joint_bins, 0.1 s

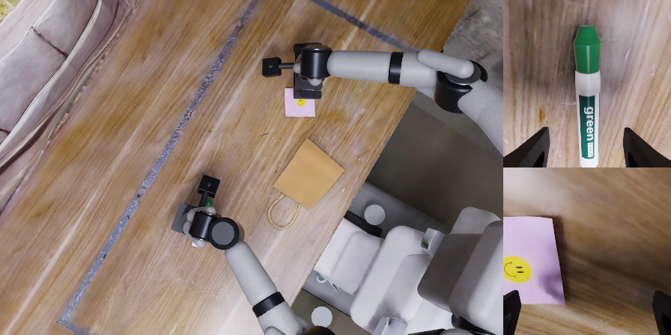R joints -52 26 -51 -61 30 72 -29, 505 -251 35, 0 -1 -100, 49 -87 1, 89. L joints -43 27 -44 -75 -32 40 -78, 548 195 47, 0 0 -100, -98 -20 0, 49. Camera 435 149 1375, 6 -10 -99, -87 -50 0

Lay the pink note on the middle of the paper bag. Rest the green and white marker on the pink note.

130 129 129 122 132 130 135 254 128 127 128 129 128 128 128 141
